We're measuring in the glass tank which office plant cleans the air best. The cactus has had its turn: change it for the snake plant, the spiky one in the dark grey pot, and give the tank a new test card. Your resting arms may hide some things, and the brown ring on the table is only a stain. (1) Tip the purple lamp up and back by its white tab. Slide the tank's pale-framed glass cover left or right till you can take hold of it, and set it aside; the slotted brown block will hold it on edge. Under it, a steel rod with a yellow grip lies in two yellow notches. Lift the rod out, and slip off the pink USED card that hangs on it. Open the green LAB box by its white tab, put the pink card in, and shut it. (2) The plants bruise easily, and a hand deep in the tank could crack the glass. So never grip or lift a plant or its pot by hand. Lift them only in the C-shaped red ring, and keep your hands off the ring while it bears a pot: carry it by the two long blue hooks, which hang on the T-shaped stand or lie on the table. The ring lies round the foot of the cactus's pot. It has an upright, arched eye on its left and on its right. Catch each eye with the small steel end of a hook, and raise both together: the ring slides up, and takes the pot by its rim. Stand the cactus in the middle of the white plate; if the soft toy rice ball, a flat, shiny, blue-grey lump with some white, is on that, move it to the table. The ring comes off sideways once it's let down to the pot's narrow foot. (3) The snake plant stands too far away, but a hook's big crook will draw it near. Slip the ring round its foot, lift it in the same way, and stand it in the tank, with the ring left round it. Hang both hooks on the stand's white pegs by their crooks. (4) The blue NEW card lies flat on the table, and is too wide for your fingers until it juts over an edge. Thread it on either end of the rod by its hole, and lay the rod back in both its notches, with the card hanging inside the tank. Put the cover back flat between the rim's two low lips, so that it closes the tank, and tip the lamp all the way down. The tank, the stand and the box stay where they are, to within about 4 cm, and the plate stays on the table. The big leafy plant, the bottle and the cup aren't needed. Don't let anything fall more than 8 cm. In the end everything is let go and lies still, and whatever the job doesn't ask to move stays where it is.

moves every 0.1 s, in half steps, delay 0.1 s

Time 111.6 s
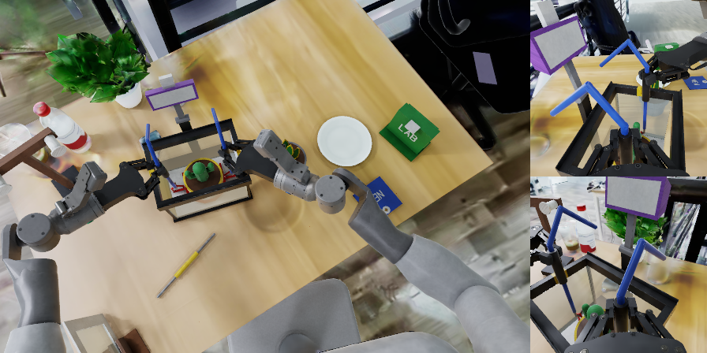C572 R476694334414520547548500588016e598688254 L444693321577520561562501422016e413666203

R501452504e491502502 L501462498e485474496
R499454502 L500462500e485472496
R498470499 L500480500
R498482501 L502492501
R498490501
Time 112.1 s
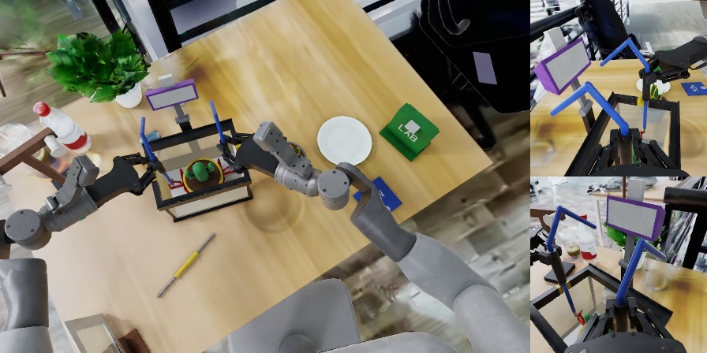C572 R476687334414519547548500588016e597688255 L444686321577520561562501422016e411661202

R499492502
R499492502
R499492502
R499492502
R499492502
R498492501
R498494501
R500498500
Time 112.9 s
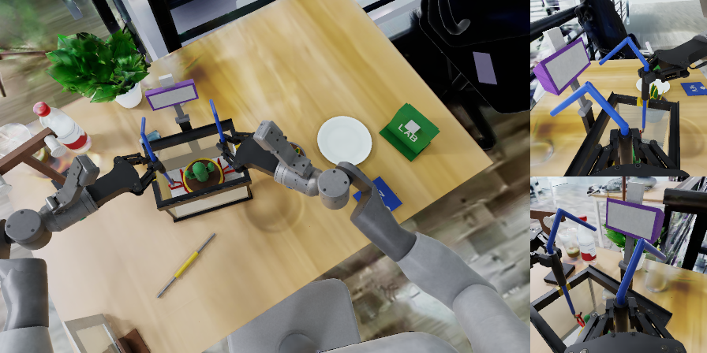C572 R476686334414519548548500588016e597688255 L444686321577520561562501422016e411661202

hold
hold
R500478500 L500478500
R500456500 L500456500
R499422502 L498426499
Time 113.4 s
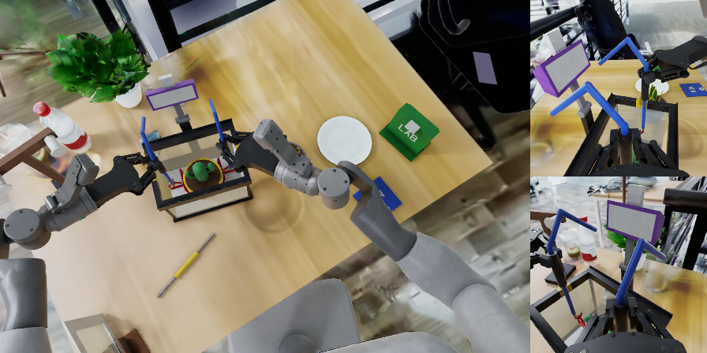C572 R476684334414520547548500588016e597688256 L445683321577520561562500422016e410660202

R499404502 L498408501
R499390504 L497396503
R499392504 L498398501
R499392504 L498398501
R499392502 L498398501
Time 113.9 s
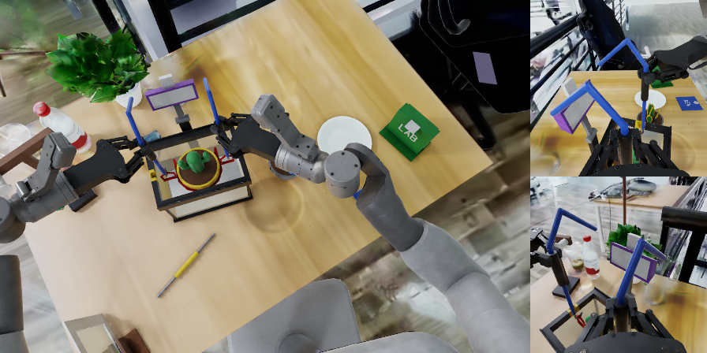C572 R476662334414520547548501588016e593684262 L445662321577521561562499422016e407653202

R507394504 L503396503
R513394506 L511398505
R537408517 L536410512
R560418523 L559422519
R573454529 L573454521
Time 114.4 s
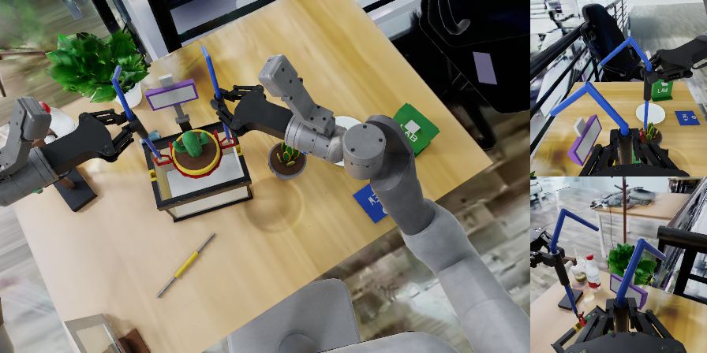C572 R479641334414520547548501588016e589679270 L447641322576521561563500422016e406649205

R573478527 L573480521
R570496524 L571496520
R571498527 L571498520
R571500527e568482495 L571498520
R569502526e569478493 L571498520
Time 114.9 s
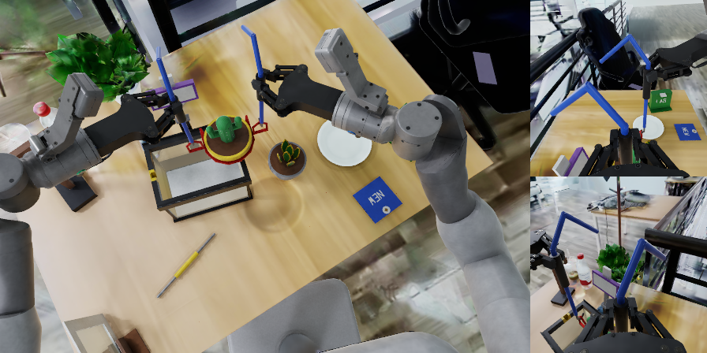C572 R498635341414519547548500588016e602675271 L466635328576521561563500422016e409654215

R571506527 L571498520
R573508529 L571498522
R573508529 L571500520e532530547
R573510529 L571502520e537530546
R575512530 L571504522
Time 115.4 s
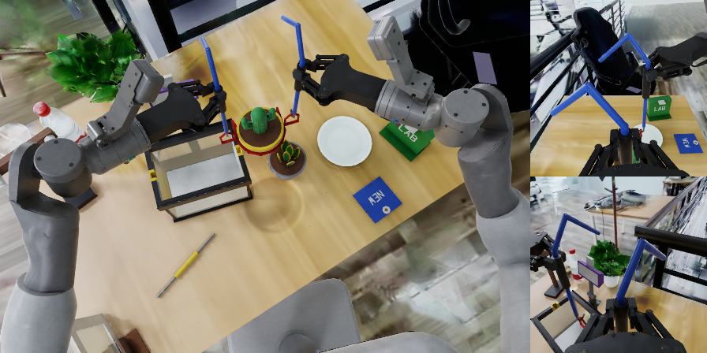C572 R515636346413518547547500588016e617670268 L484636334576521561562501422016e415659226

R571514529 L569506522
R571516529 L569508522
R573518529 L571510522
R573518529 L569512522
R571518529 L568512524
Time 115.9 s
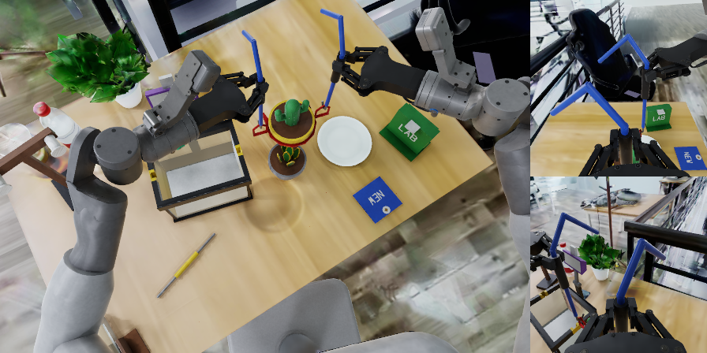C572 R532639352414518547548500588016e627666263 L501639340576521561562501422016e423664235

R571518529 L568512524
R571518529 L569512522
R571522529 L566516523e549520533
R571526529 L566520523e552520529
R567528528 L563524520
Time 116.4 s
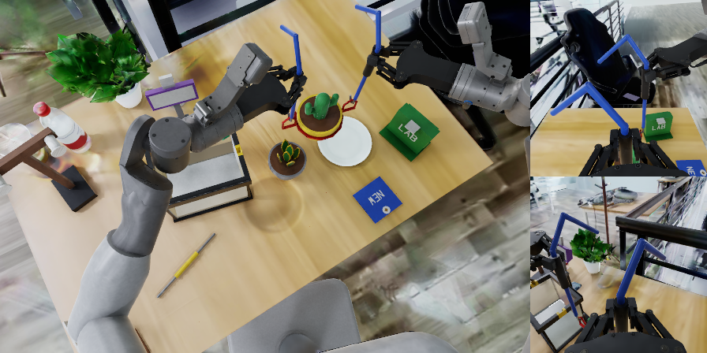C572 R548643358413518547547500588016e634663259 L517643346576521561562501422016e433667244

R564536524 L559534519
R562544524 L559540519
R557544520e499504496 L553542517
R553548519e497508497 L549546516
R550552521 L547554518
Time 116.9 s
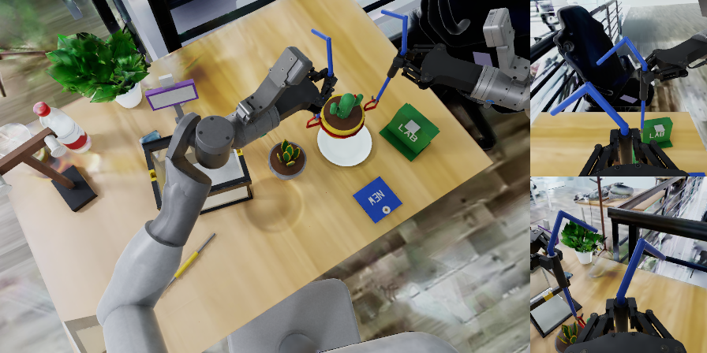C572 R563652363414519547548499588016e636662257 L531652350577520561562501422016e443671248

R547554518 L544554515
R534562512 L531560509
R524566509 L521562508
R517564507 L515562506
R511538505 L510538503
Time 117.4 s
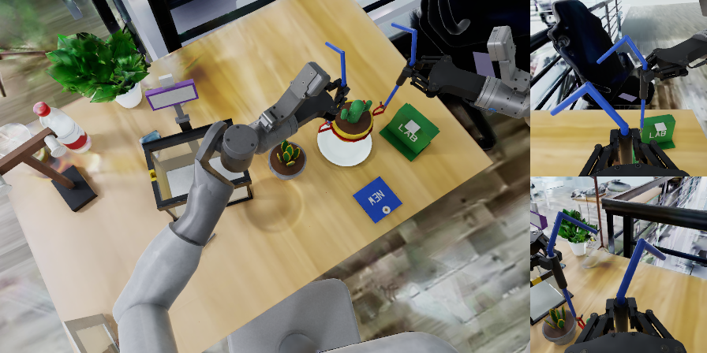C572 R571666366414518547548499588016e635664256 L539666353577520561562501422016e448675248

R506532502 L504530501e513516491
R504532501 L502530501e513516489
R504536501 L502532501
R502528501 L502524501
R502524501 L502520501
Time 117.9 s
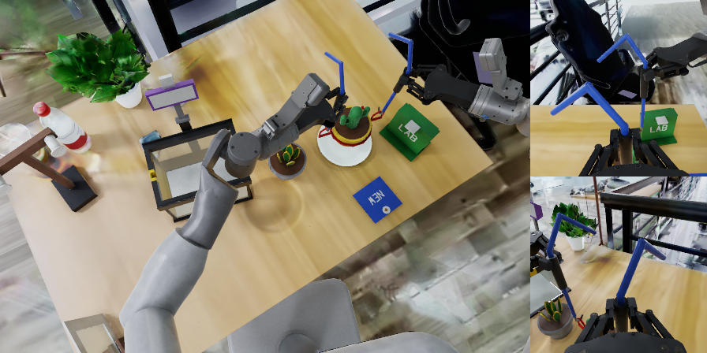C572 R572673367414518547548500588016e634666255 L540673354576520561562501422016e450678245

R502520501 L502516499
R502518501 L502514499
R502518501 L502514501
R502518501 L502516501
R502516501 L502514499
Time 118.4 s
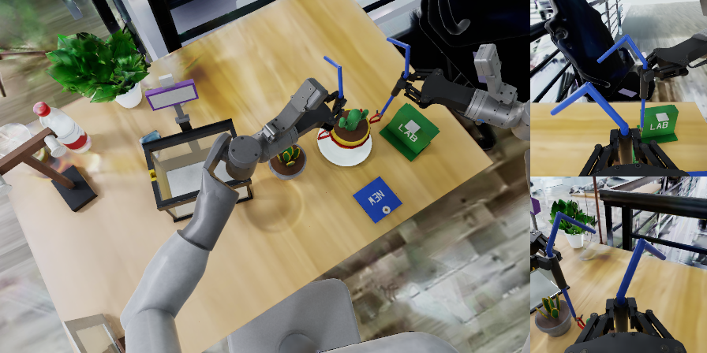C572 R572677367414518547548500588016e633667255 L540677354576520561562501422016e450679245

R502510499 L502508499
R502506499 L502504499
hold
hold
hold
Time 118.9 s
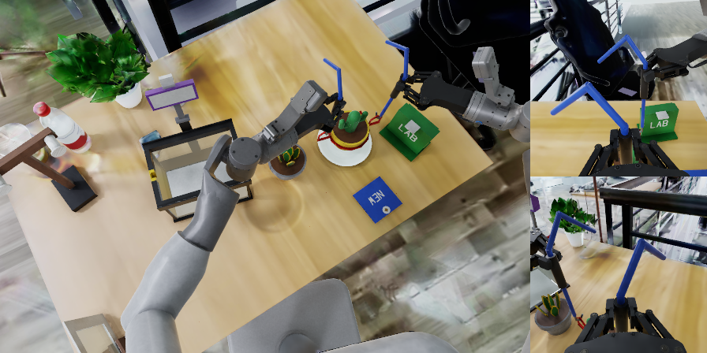C572 R572679367414519547548500588016e633667255 L540679354576521561562501422016e450679244

hold
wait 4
R501518498 L501514498
R501534496 L501532496
R499542496 L501544498
R499540498 L501542498
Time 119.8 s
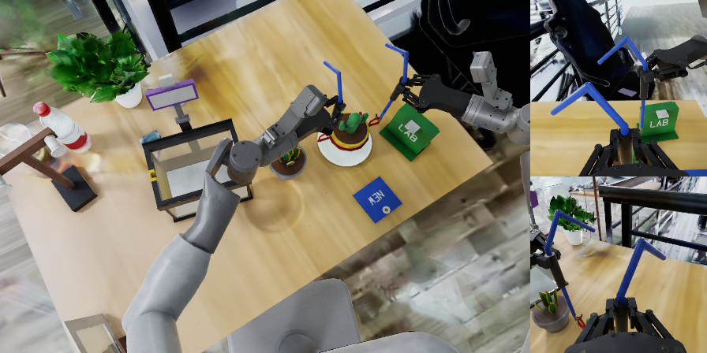C572 R572682366414519548548499587016e632668255 L541682353577520561562501422016e451680243

R498542499 L498542499
R496550499 L499550498
R496534499 L499538498
R496512499 L501518498
R505500474 L510504474
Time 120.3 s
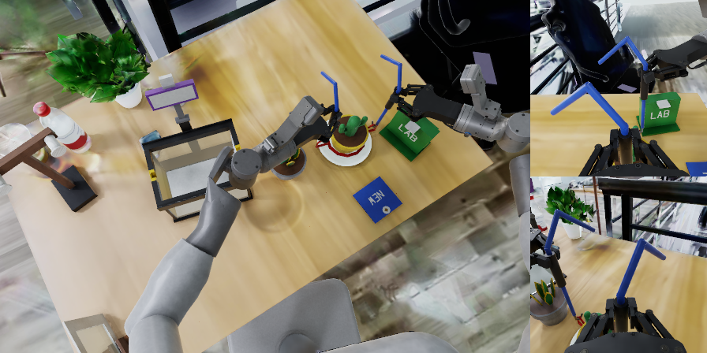C572 R573691366414519548549500587016e631670254 L540690353577520561562501422016e451682241

R515500448 L517504449
R521506435 L521506433
R519508433 L519506433
R517508432 L519504433
R517508432 L519504435e501526452
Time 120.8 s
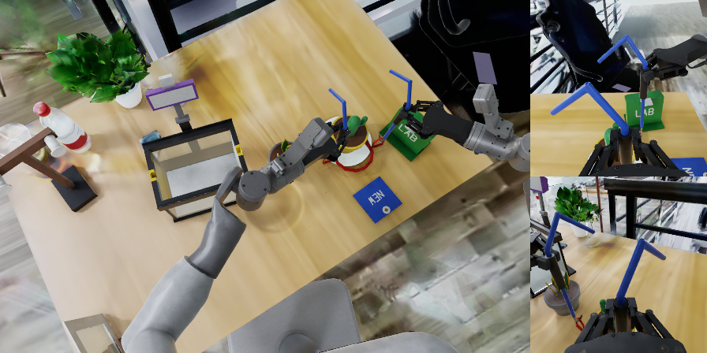C572 R577690354414518548549499587016e638669243 L545690340577520561562501422016e449686233

R516508430 L517506432e502526451
R514506429 L513504431
R483506435 L483502437
R454508443 L456504444
R451506453 L449506460
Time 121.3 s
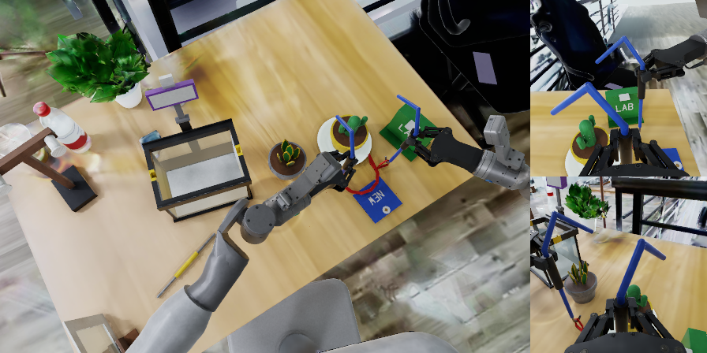C572 R577690338414518548549499587016e644665228 L546690324577519561562501421016e446690222

R449506458 L448504464
R441502460 L442502463
R440502462 L441502466
R440502462 L442502465
R436504461 L438502463e465484442
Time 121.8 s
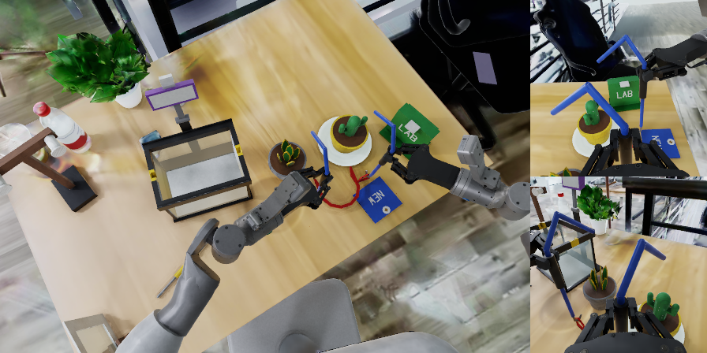C572 R564690329414519548549499587016e644666221 L532690315577520561562501421016e435687210

R440504462 L440506468e470484446
R442506471 L441508479
R443508480e480526498 L444508484
R446506485e477528500 L447508489
R465500492 L467506493
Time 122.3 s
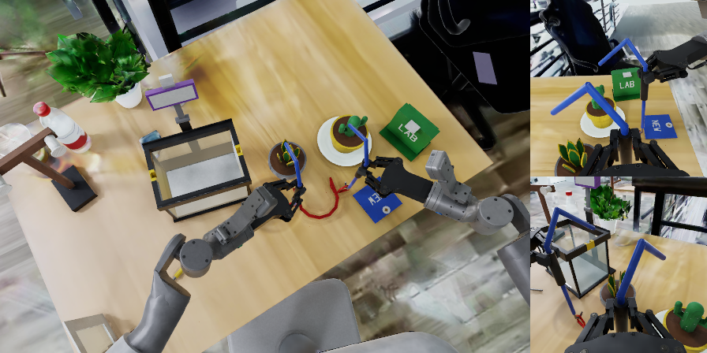C572 R550692322414519548549500587016e641670218 L518691309577520561562501421016e428683199

R472500496 L474506497
R471502498 L476506497
R471502498 L473508501
R475502499 L477508500
R480502498 L482506499
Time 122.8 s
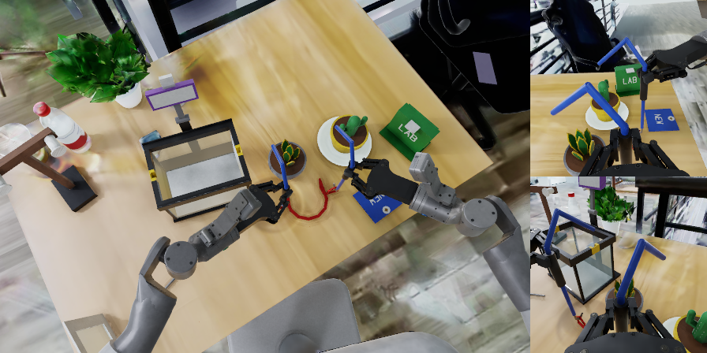C572 R544693322414519548549500587016e639673219 L512692309577520561562501421016e424680196

R482502497 L484506499
R484502498 L484506499
R484502499 L484506499
R484502499 L484506499
R490500499 L489504501
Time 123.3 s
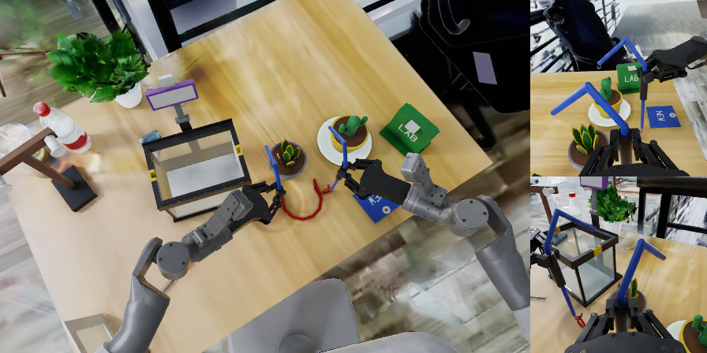C572 R540693322414519548548500587016e637674220 L509692309577520561562501421016e423678195

R494500498 L494504500
R496500499 L496502499
L496502499
L498502499
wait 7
R492500521 L490502522
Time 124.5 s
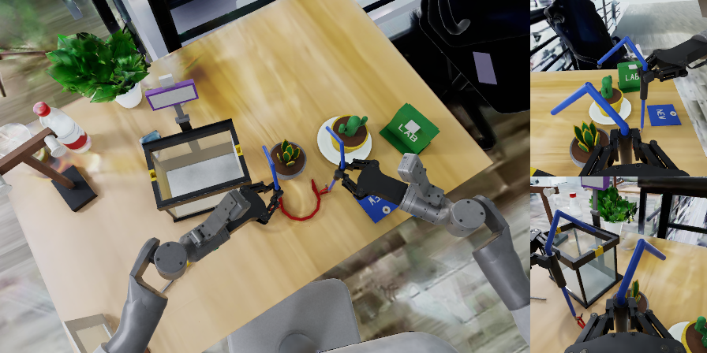C572 R539693322414519548548500588016e636675221 L508693309577520561562501422016e423678195

R483502543 L482502543
R481500553 L480500555
R483500553 L483500551
R485500552 L485498552
R485500552 L485498552
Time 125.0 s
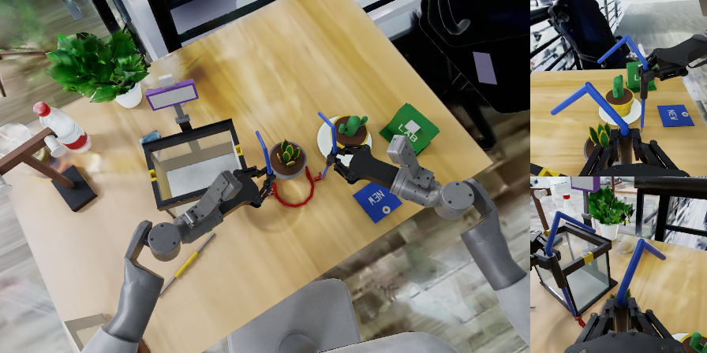C572 R535693332414519547548500588016e632679230 L504693319577520561562501422016e424679202

R485498552 L485498552
R485498552 L485500552
R493500531 L491498533
R492500527 L492498527
R492502529 L494500529
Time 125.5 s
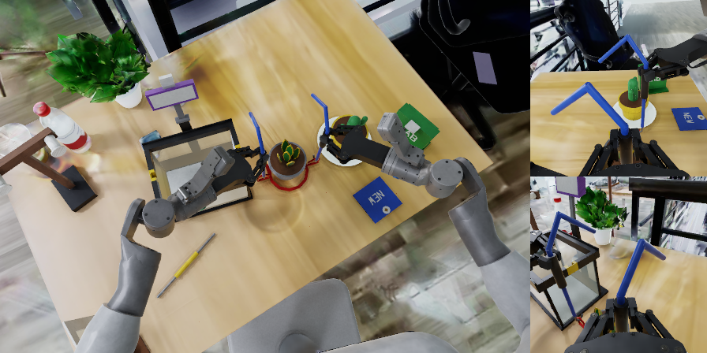C572 R532693342414519548548500588016e626681239 L500693329577520561562501422016e426680211

R493500531 L493498531
R496502520 L496498520
R500502508 L500498508
hold
R502484499 L502480499
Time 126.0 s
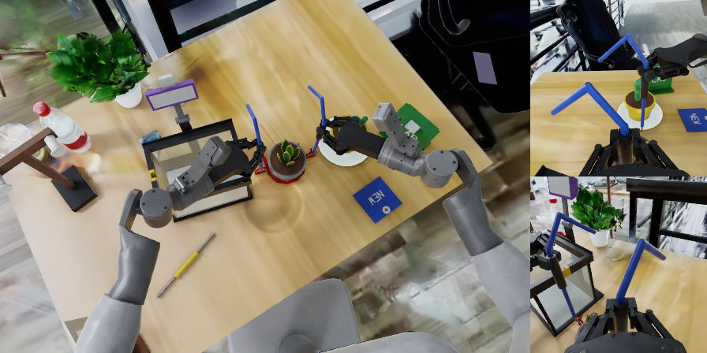C572 R530693347414518548548500588016e624682243 L499693334576520561562501422016e427680215

R503466497 L503462497
R502466499 L502466501e503502503
R502486501 L501484502e508506502
hold
hold
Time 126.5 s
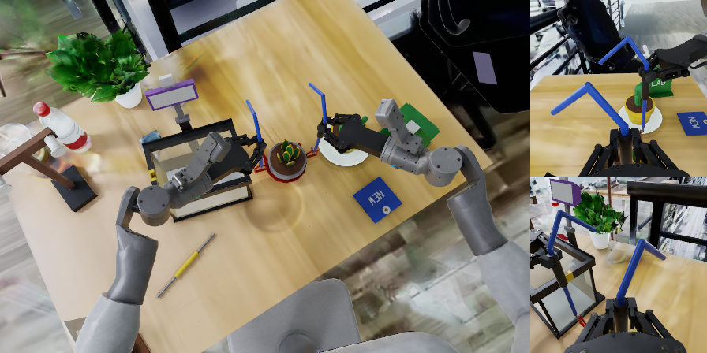C572 R530689346414519547548500588016e625681243 L499689334576520561562501422016e428680215

hold
hold
hold
hold
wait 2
R500478500 L500478500
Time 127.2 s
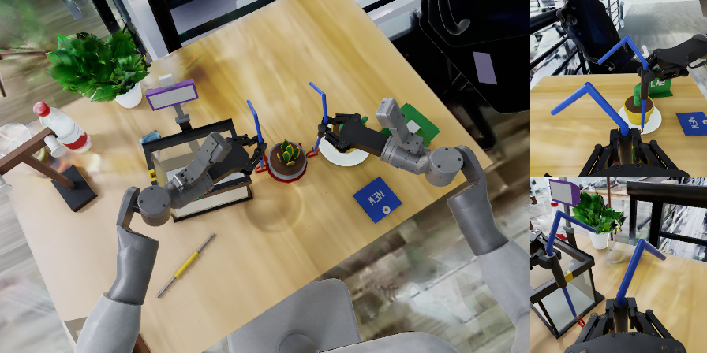C572 R531689346414519548548500588016e625681243 L499689333577520561562501422016e428680215

R500458500 L500458500
R499428502 L497426503
R500414500 L497410503
R499398502 L496396505
R499396502 L497394503
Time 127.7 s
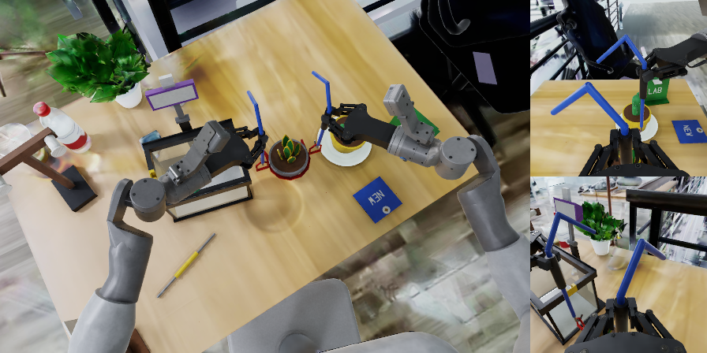C572 R531675346414520547549501587016e626679246 L500675333577521560562499421016e426678218

R498392501 L497392503
R498392501 L497392503e504484538
R498394499 L495392505e504484543
R498394501e481486544 L495390503
R472404496e465492550 L472402496
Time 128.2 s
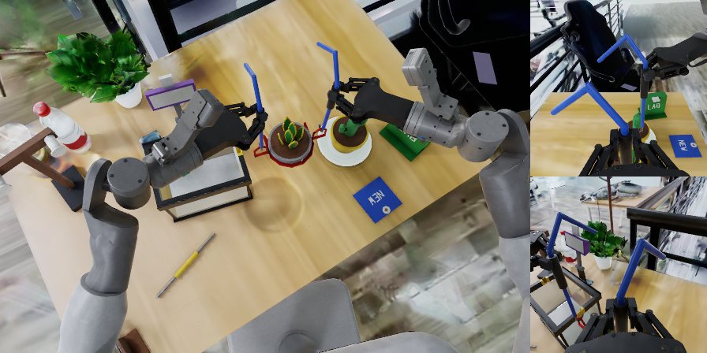C572 R531651346414520547548501588016e626675255 L499651333577521560562500422016e425674225

R446414491 L446414491
R430440482 L428442490
R428460482 L424462491
R438474482 L436476492
R436482484 L436482492
